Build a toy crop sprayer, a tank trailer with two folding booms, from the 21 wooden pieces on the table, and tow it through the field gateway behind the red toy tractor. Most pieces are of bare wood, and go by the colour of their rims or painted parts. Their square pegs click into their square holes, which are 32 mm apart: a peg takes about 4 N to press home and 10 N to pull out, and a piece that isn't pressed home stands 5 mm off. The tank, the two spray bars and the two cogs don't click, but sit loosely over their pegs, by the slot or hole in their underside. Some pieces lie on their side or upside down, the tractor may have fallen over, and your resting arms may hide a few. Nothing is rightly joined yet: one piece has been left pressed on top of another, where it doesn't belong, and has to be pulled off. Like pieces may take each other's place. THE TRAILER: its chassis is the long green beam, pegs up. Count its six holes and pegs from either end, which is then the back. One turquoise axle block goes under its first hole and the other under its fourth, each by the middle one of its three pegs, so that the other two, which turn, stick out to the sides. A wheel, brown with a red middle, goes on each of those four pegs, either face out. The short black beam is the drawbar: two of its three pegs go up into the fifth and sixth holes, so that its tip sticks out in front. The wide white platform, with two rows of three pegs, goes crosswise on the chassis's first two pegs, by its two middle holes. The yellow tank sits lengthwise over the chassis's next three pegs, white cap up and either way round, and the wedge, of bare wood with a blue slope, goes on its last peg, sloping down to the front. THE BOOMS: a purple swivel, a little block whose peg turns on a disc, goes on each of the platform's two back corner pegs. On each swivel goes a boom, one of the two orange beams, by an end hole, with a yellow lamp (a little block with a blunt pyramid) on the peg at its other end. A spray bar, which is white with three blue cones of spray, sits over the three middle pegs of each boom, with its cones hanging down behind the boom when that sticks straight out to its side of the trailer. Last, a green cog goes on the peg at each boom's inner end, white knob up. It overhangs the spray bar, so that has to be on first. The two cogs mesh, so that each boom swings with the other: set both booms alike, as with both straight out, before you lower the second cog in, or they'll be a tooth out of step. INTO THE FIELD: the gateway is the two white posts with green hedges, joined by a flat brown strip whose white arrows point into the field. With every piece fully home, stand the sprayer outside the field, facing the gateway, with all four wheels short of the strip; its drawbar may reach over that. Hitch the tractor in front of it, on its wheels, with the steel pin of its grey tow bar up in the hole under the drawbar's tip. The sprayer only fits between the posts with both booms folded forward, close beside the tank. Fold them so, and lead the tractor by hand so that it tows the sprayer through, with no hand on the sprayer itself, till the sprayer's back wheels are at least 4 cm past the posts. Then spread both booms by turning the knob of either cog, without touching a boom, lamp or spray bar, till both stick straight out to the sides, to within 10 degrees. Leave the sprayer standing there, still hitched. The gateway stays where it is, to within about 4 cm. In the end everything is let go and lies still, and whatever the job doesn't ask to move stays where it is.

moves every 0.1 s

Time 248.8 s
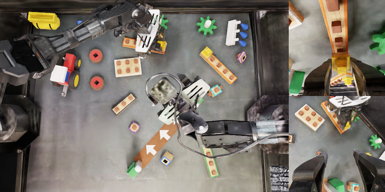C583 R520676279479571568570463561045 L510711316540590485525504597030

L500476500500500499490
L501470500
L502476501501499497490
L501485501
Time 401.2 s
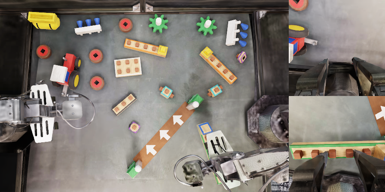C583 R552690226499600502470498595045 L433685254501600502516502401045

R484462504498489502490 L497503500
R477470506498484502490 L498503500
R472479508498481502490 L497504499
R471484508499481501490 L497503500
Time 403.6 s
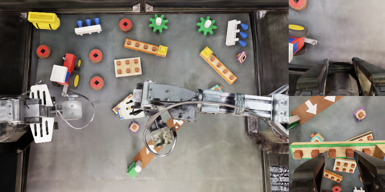C583 R498682263502600498405501468045 L433685254500600502516502401045

R485497529499481502490 L499502500
R485497528499480503490 L498503500
R486504529499480503490 L499502500
R487510529499481503490 L498502500
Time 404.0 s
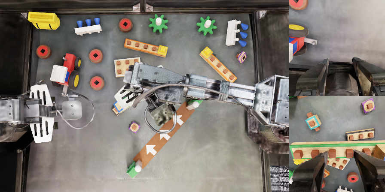C583 R493686273503600498417501444045 L433685254500600502516502401045

R491506520499488503490 L499502500
R494511510499495503490 L498503500
R497518503499498503490 L498503500
R499522499498498502490 L499503500
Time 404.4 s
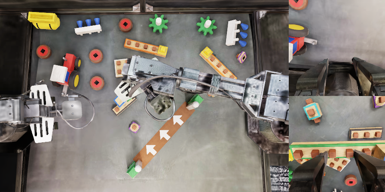C583 R491694278502600498422501438045 L433685254500600502516502401045

R500520499 L498502500
R501510498 L499502500
R501507499 L499502500
R501505499
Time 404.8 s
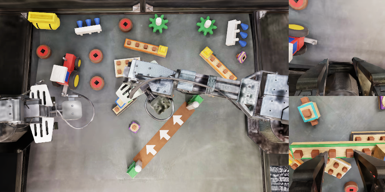C583 R491702278502600498423501437045 L433685254500600502516502401045

R501504499 L498502500
R501502498 L498502499
R501501498 L499502500
R501502498 L498502500
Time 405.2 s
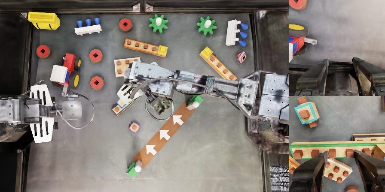C583 R492705278502600498423501437045 L433685254500600502516502401045

R500501498 L498502499
R501500499 L499503500
R501498499
R501495499 L499502500
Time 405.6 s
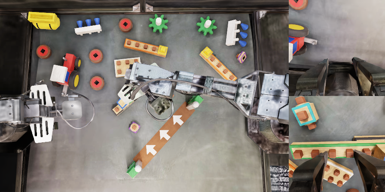C583 R492708278502600498423501437045 L433685254500600502516502401045

R500492499
R500492498 L499502500
R500492498
R500492498 L499502500
R500492498 L498502500
R500492498 L499502500
R500492498 L499502500
R499491498 L499502500
R500491498 L499502500
R499491499 L499502500
R500491498 L498503500
R500491498 L498503500
R500490499 L499502500
R501492498 L499502500
R500491498
R500491498 L499502500
R499491498 L499502500
R500491498 L499502500
R500491498 L498503500
R499491498 L498502500
R500491499 L499502500
R500491498 L498502500
R499491498 L499502500
R500490498 L499502500
R500491498 L499502500
R500491498
R500490498 L499502500
R500491498 L499502500
R499491498 L499502500
R500491498 L499502500
R499486499499500502490 L499502500
R497480499499500503490 L499502500
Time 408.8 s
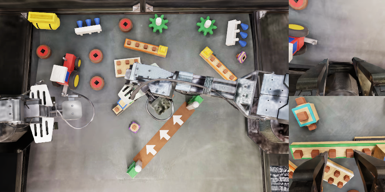C583 R492708278503600498423501436045 L433685254500600502516502401045

R496481500500500504490 L499502500
R496483501500501504490
R496486500500500505490 L499502500
R497489501499500506490 L498502500
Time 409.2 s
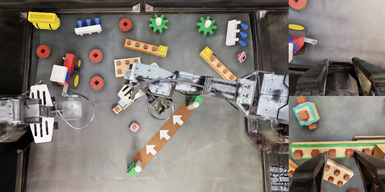C583 R492708278503600498423501436045 L433685254500600502516502401045

R498491498499500505490 L499502501
R499492499499501503490 L499502500
R500492499 L499502500
R500492499 L499503500
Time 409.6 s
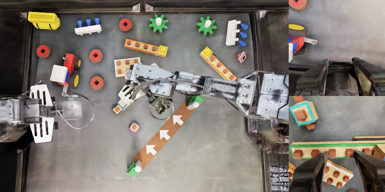C583 R492709278502600498423500436045 L433685254500600502516502401045

R500492499 L499502500
R500492499 L498502500
R499491499 L498502500
R500491498 L499502501
R500491498 L499502500
R500491499
R499489499
R499489499
R499490499
R500490499
R500490500
R499490499
R500490499
R500491499
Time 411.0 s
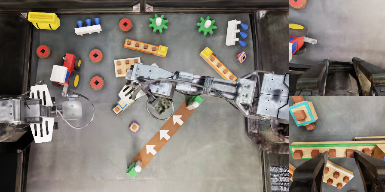C583 R492710278501600498423500436045 L433686254500600502516502401045

R500490499
R500490499
R499491498
R499490499
R500490499
R500490499
R499491499
R500490498
R499490498
R499490499
R499490499
R500491499
R500491499
R500492499
R500493500500500503490
R504501502501499500490
R508507504502499497490
R513514508503499494490
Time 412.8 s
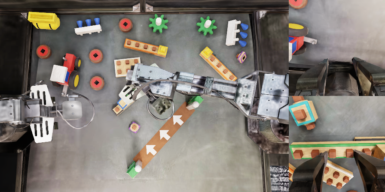C583 R492711278501600499424500435045 L433686254499600502516502401045

R517522511504499492490
R517520510503500493490
R515515509502500494490
R515515509501501494490
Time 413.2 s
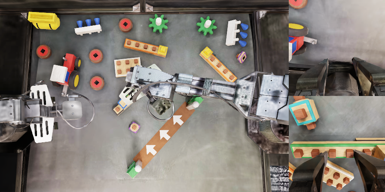C583 R492712279502600501425502434045 L433686254499600502516502401045

R514515509501501494490
R515516509501501494490
R505501503499501499490
R496487497496502504490
R497490497496502503490
R498491497497501503490
R498492498
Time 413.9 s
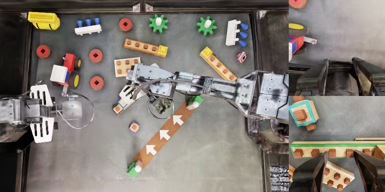C583 R492712278501600499424500435045 L433686254499600502516502401045

R497490498
R498491499
R498490498
R499491498
R499490499
R498490499
R498490499
R498490499
R499490499
R498490497
R498490499
